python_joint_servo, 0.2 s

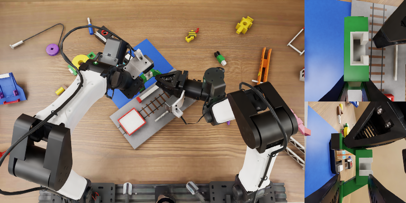R joints 18 117 37 68 -53 -92, 353 4 110, 33 93 -14, 18 8 98, 35. L joints -19 100 66 -36 20 24, 345 71 104, 21 -44 -87, -74 -65 16, 14. Camera 29 21 890, 31 1 -95, -1 -100 -1
right.servo_j([0.308, 2.047, 0.638, 1.187, -0.917, -1.608])
right.gripper.move(0.035)
left.servo_j([-0.331, 1.738, 1.152, -0.625, 0.350, 0.423])
left.gripper.move(0.014)

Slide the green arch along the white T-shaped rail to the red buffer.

right.servo_j([0.298, 2.017, 0.635, 1.187, -0.935, -1.611])
right.gripper.move(0.034)
left.gripper.move(0.000)
